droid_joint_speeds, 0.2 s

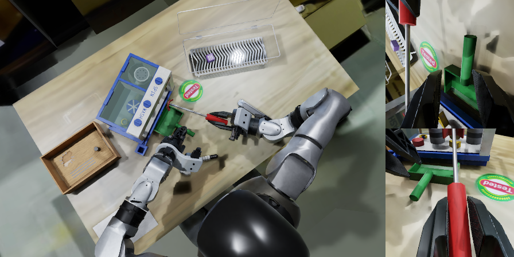R joints -13 -81 85 -13 39 -59 -33, 207 -168 53, 88 42 -22, 42 -91 -1, 17. L joints -75 41 -81 -13 20 1 -33, 241 -80 53, 15 -70 -69, -15 68 -72, 29. Camera 149 -13 835, 10 -12 -99, -76 -65 0

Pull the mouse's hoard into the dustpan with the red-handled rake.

[0.00, 0.00, 0.00, 0.00, 0.00, 0.00, 0.00, 1.00, 0.06, -0.13, -0.07, 0.11, 0.08, 0.04, 0.06, 0.64]
